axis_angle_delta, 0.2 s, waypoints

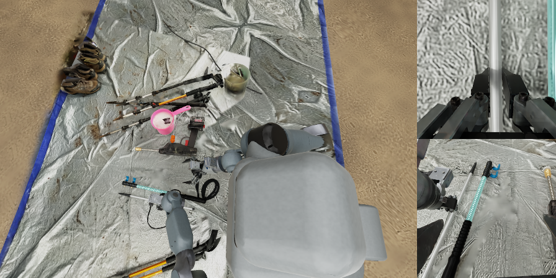R 298 -213 234, 81 10 -58, 13 -99 1, 101. L 451 -79 14, 42 -5 -91, -13 -99 0, 13. Camera 147 25 1329, 3 -37 -93, -100 -7 0

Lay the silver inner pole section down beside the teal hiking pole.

left position: 0.0 0.0 0.0; rotation: 0.40 -0.02 0.92 0.1; gripper: 3.7
